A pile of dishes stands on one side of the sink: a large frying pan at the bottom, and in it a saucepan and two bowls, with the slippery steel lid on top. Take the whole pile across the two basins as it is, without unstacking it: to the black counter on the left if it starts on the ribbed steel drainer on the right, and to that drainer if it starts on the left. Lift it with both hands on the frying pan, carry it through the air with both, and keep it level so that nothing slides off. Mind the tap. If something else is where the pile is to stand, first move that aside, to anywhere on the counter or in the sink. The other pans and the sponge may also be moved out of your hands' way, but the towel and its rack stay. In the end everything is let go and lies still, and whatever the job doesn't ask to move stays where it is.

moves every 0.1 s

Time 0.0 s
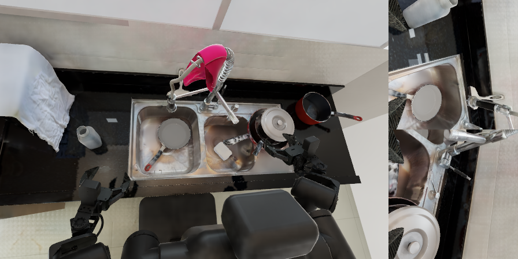C568 R633701316474558577594499533095e630692197 L466705274514559579599499483095e486663146

L496501503500498500500
L492502505500496500500
L484504512501492500500e486506507
L477507518501488500500e481511511
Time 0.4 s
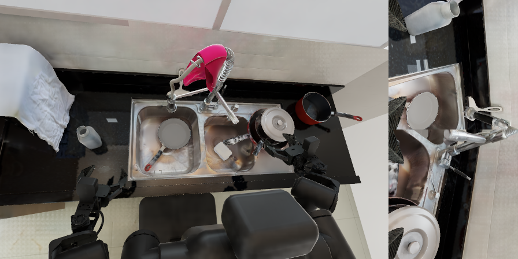C568 R633701316474558577594499533095e630692197 L460707278506559580600499493095e484666148

L473510519500487501500
L473507521500486500500
L479504519501489500500
L478502521502490500500e486515519
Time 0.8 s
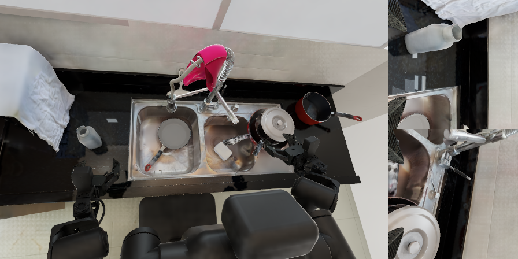C568 R633701316474558577594499533095e630692197 L450710285491560580599500512095e481675157

L476506519501488500500e484513519
L478506516500490501500
L490503511501495500500
L491501510501495500500
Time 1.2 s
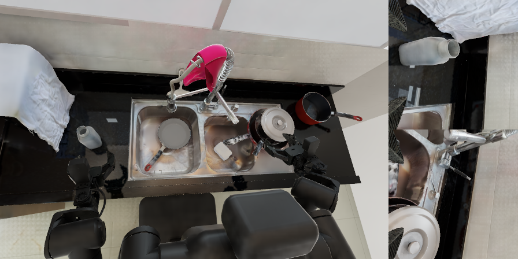C568 R633701316474558577594499533095e630692197 L442713290480559578597501524095e478679163

L488503509500494500500e492505510
L491502510501495499500e489502508
L491502507500496500500
L494502506500497500500
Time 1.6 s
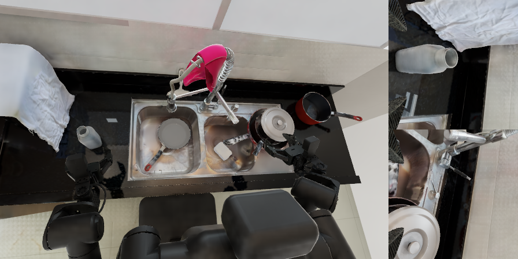C568 R633701316474558577594499533095e630692197 L439714293475560576595500531095e476681166

L495500506501497500500
L495501505e493498501
L496501504500498500500e491496500
L495502502499498501500
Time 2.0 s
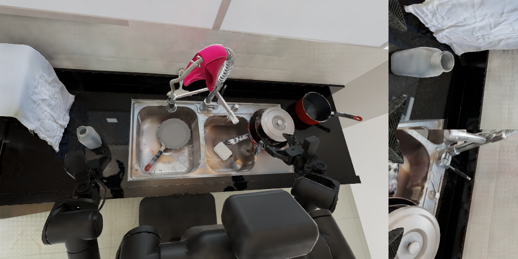C568 R633701316474558577594499533095e630692197 L436714295472559576594500535095e473682168

L496502503500498500500
L497501503
L499500502e496497499
Le496497498
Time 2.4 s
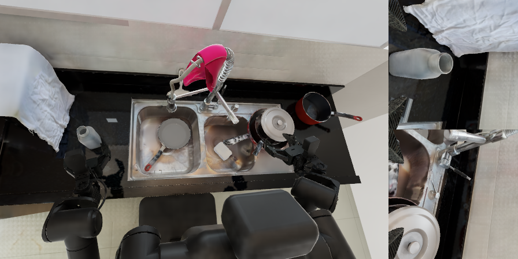C568 R633701316474558577594499533095e630692197 L436714296471559575593500537095e473682169

hold
hold
hold
L499503502
L497505504
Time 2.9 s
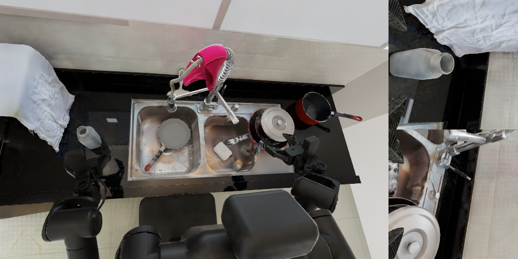C568 R633701316474558577594499533095e630692197 L435715296471559575593500536095e472682170

L495508511
L493511517
L493513521
L492514522
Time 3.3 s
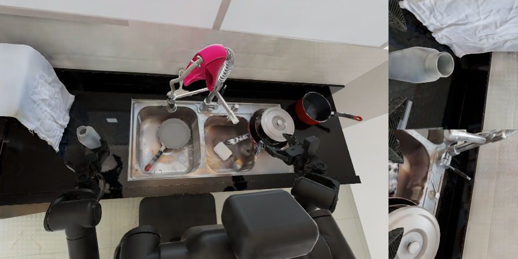C568 R633701316474558577594499533095e630692197 L432721302470559575593500537095e469683174

L492513521e488503516
L493512519e489503515
L496507512
L498503508
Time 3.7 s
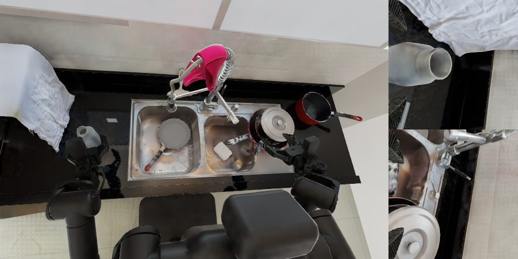C568 R633701316474558577594499533095e630692197 L430725308471559575593500536095e466684179

L497502508
L498501505500499500460
L499499503500499500460
L500498502501500500460
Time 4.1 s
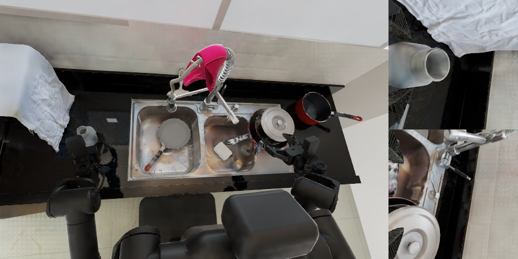C568 R633701316474558577594499533095e630692197 L429726309470560574593501537075e466685181

L501498502501500500473
L501500501500500500485
L500500500500500500485
L500499501501500500485
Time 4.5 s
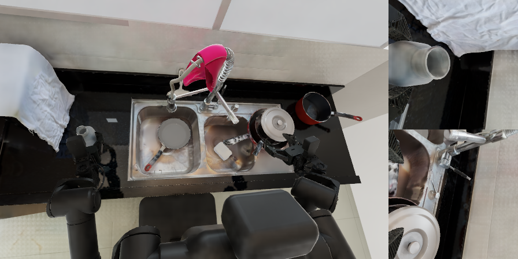C568 R633701316474558577594499533095e630692197 L430726310470559575593500537063e466685181

L500496501
L500493499
L500486500
L499480501
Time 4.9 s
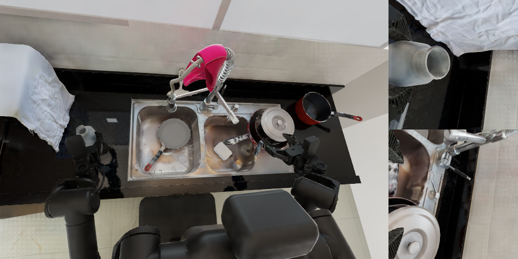C568 R633701316474558577594499533095e630692197 L430723309470560575593500537063e466685181

L498481502
L498485502
L499492501
L499495502
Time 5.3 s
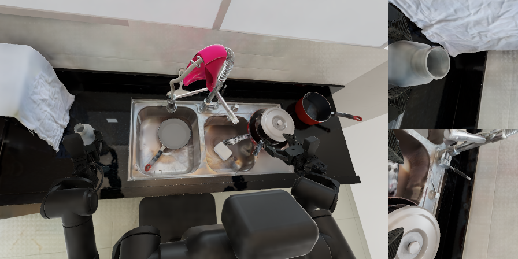C568 R633701316474558577594499533095e630692197 L430719309470559575593500537063e465685182

L499498502
L499498502
L499498501
L499498501
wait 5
L501500504500502500490
L502500509500503500490
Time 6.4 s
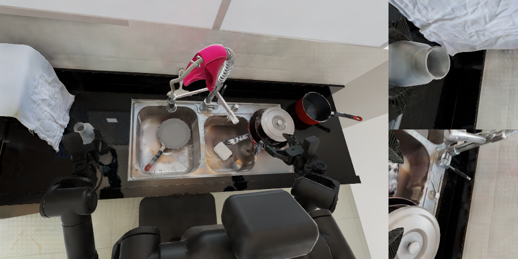C568 R633701316474558577594499533095e630692197 L430718311471559576593500536063e464685183

L505501519500506500490
L508502527500509500490
L508502532500511500490
L509503534499512500490
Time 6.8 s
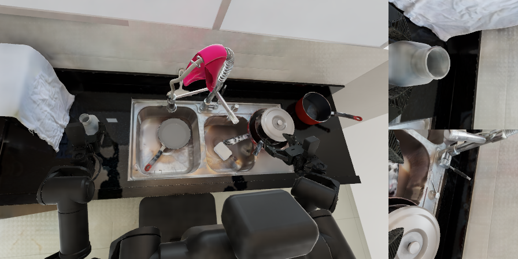C568 R633701316474558577594499533095e630692197 L434719322482559579597500522063e457683190

L506502527499509501490
L507501528500509501490
L510503532500511500490
L507502527500509500490
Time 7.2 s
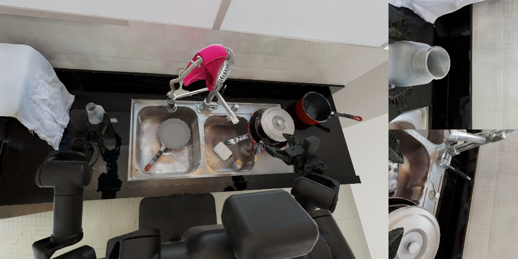C568 R633701316474558577594499533095e630692197 L438720333493559581600500508063e450679200

L506503527500509500490
L508506531500511500490
L506507526500509501490
L504509518500506501490
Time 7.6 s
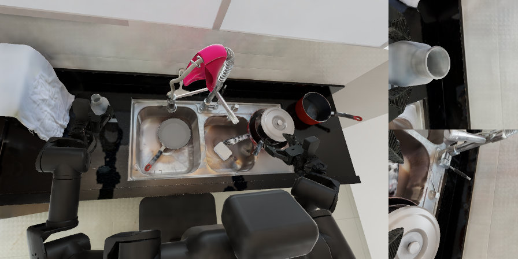C568 R633701316474558577594499533095e630692197 L441722344504558581600500495063e446676209

L503511509499503500490
L501510503
L501507501
L501506500
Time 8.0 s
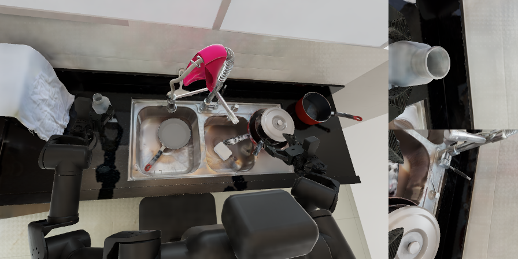C568 R633701316474558577594499533095e630692197 L441725346505559581600501493063e446676211

L502504500500500500529
L502502500500500500529
L502502499500500499525
L502502499500500499511
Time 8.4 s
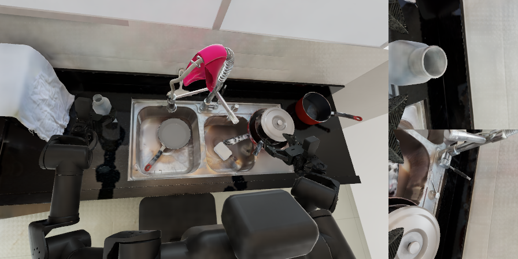C568 R633701316474558577594499533095e630692197 L441725346505559581600501494090e446676211

L502502499
L501502499
L500502499
hold
L500498495
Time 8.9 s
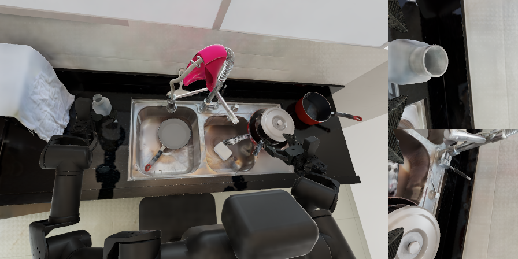C568 R633701316474558577594499533095e630692197 L441725345505559581600500493092e446677210

L500494491
L499487482
L497481474
L496479471
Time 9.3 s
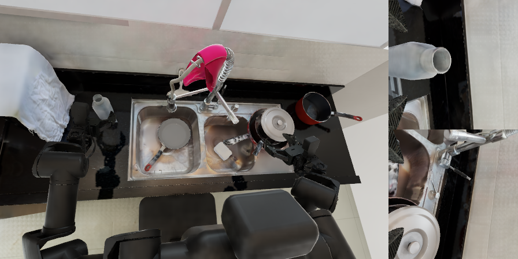C568 R633701316474558577594499533095e630692197 L441720338506559581600499493092e445675203

L497480470
L497485477
L497490485
L499496493
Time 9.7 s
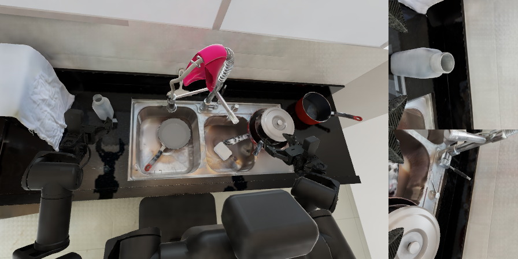C568 R633701316474558577594499533095e630692197 L440714330505559581600500494092e444673196

L500499498
hold
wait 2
R502500500499499500500 L502500499500501501500
R503499501498498500500 L505500499499502501500
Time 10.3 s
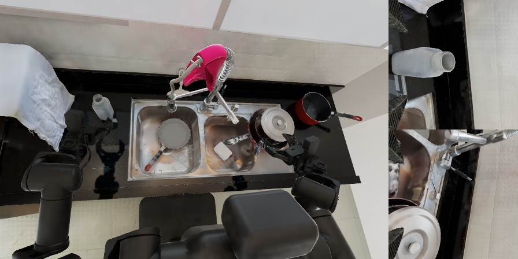C568 R633701315473559576594500534095e632691198 L441714329506559580600500493092e444673195

R507497502495497499500 L510500498498503501500
R510496503493495498500 L514500497498504501500
R514493505491492497492 L518499496497505502500
R518493505489491497492 L522501494496506502500
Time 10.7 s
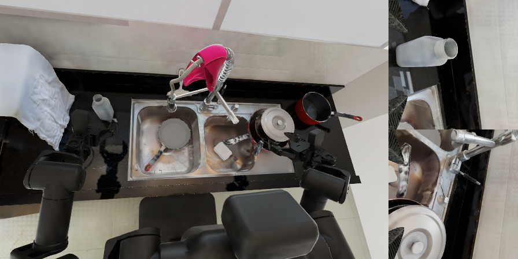C568 R636701315467569565591504542092e647686207 L447715327509562578599502487092e443671196

R523490507488491496489 L528500494496508502494
R524490507486490496492 L531501493495509503494
R524491507487489496491 L534501492495510503492
R524491507487490496494 L535499493495510503494
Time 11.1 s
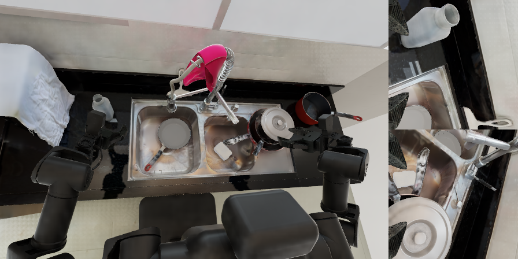C568 R643699316461579547584511553082e666673218 L458716323515568572597503476086e440669197

R517494505491494497500 L524499496496507503500
R518493505492494496493 L524497497497507503500
R516495503488491498494 L530499494495508503500
R517494505491494497500 L525498496497507502500
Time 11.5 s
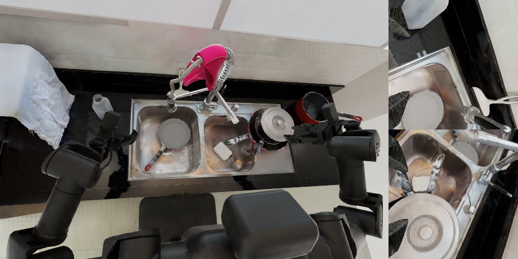C568 R649697317458586528578519560075e676659227 L470717319520574564594504465083e439668202

R518493505491494497493 L524497497497507502494
R517493503488491498495 L530500493495509503494
R518493505492495497500 L525497497497507503495
R518491505492494497493e507459519 L524497497497507503495
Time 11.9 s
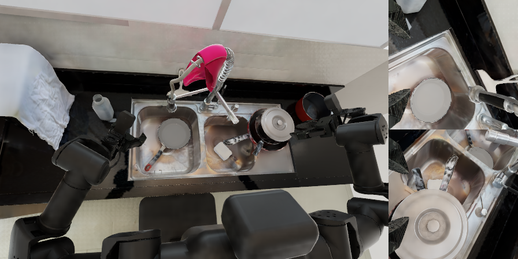C568 R655696317458590509571527565068e680645236 L481717316524579557589505455077e438667209

R517492503488491498494e502460526 L531499495496509502500e496494523
R522489507492496496500 L526498497498507501500e494491518
R517488509493495497494 L521498497497507503495
R517490506489491498495 L529500494495509504500
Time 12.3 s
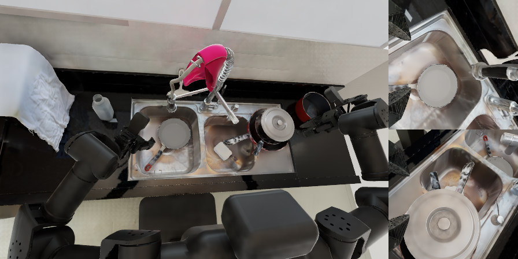C568 R662694317460592493566534567063e680636244 L491718313527582550584505446074e437666216

R510493507492494499500 L525497498497507502500
R515488508492494498493e491468524 L526496498497507501500e502496525
R520488507491493498494 L530499495496508503500e505497531
R517489507493495498500 L521499498497506503500
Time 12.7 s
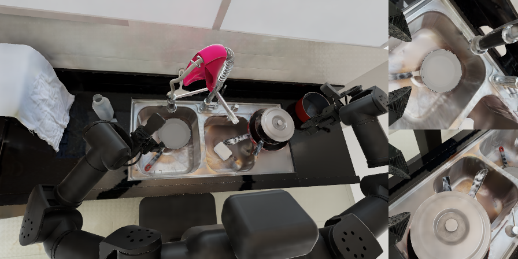C568 R667694317462589473558545568055e676626254 L504718309529587540576504436071e441667228

R519489507495498498494e488475520 L525498498497507502494
R519492506497500498495 L530499495496508502494e503487532
R514496504498500499500 L523499498497507502495
R512502501500503500495 L521500500498506502495
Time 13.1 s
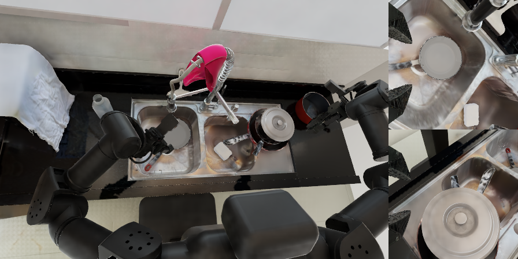C568 R673692318463588469558548566050e673620260 L513718306531589533570502429066e443665237

R515506499502506500500 L530501497497507502500
R512506497501505501500 L524501498497506501500e505489523
R513509495503508501500 L523502501499506501500
R514513495507512502500 L527504501499506502500
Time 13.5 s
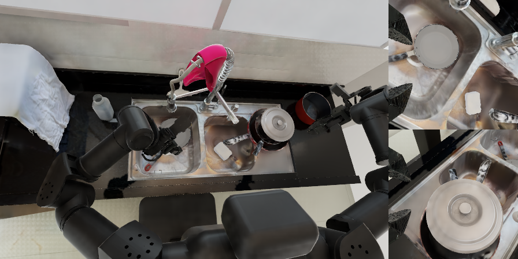C568 R678695318460589478565545562047e675621257 L525720304532591526563500422063e448663247

R513510493505510502500 L525503499499505500500
R514510492505510501494 L524503502499504499500e506491517
R514513494508512502494e514498474 L529505502500505500500e509489520
R513510492506510502495 L521504502500505501500
